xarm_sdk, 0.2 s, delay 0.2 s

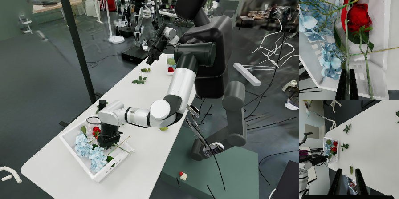R 351 -28 349, 28 58 -77, -3 -79 -61, 31. L 272 554 137, 10 23 -97, -42 -87 -25, 4. Camera -157 845 880, 38 -65 -66, -87 -50 -1
right.set_servo_cartesian([351.3, -28.5, 349.0, -141.8, -11.7, -11.3])
right.set_gripper_position(297)
left.set_servo_cartesian([271.6, 554.5, 137.1, -165.6, 0.3, -25.5])
left.set_gripper_position(43)

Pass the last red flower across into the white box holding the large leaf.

right.set_servo_cartesian([351.4, -28.5, 349.0, -141.6, -11.7, -11.4])
right.set_gripper_position(305)
left.set_servo_cartesian([270.3, 547.9, 166.7, -165.2, 0.2, -25.4])
left.set_gripper_position(313)
